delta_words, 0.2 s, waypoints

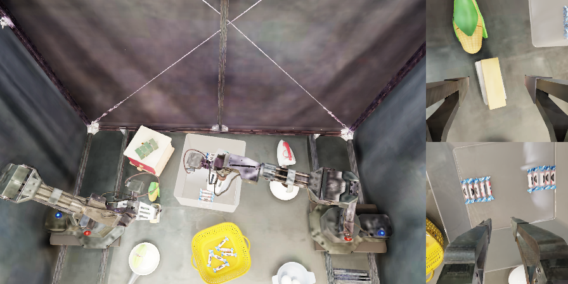R 1 1049 362, -22 97 13, 26 -7 96, 24. L -244 1158 270, 33 87 36, 94 -26 -23, 62. Camera 1243, 0 90 43, 100 0 0

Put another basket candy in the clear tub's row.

R right 10 down 2 near 81 tipnear 2 cw 2 tipright 2 open 1
